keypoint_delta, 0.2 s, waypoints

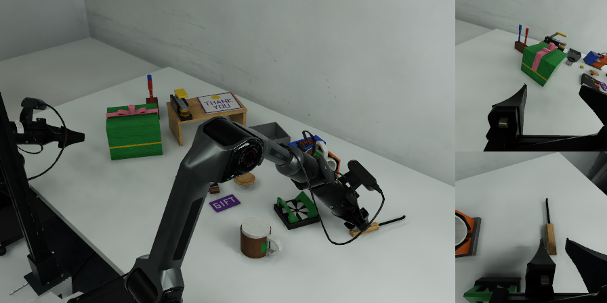R 297 695 786, 60 77 23, 35 0 -94, 43. L -430 619 1048, 66 42 63, 74 -22 -63, 100. Camera 738, 0 54 84, 100 1 0

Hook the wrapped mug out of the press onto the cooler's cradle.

R512507504500498505502499496
